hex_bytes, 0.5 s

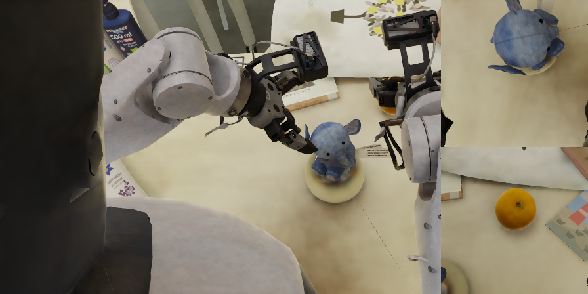R 138 650 441, 2 56 83, 100 -3 0, 121. L -39 643 383, 57 82 11, 19 0 -98, 108. Camera 852, -24 85 47, 96 27 0

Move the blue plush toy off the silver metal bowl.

8008008008008008000008128488AB7B48028421B4
